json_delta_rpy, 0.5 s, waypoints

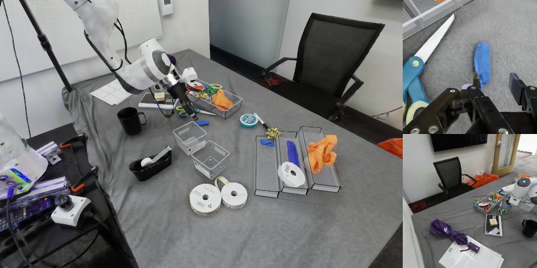R 637 -83 55, 30 -38 -87, -44 -87 23, 42. Camera 266 -730 624, 39 63 -68, 82 -57 -5

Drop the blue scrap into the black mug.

{"arm": {"position": {"x": 19.9, "y": -6.4, "z": -28.0}, "rotation": {"roll": 0.7, "pitch": -1.2, "yaw": 1.8}, "grip": 0.48}}
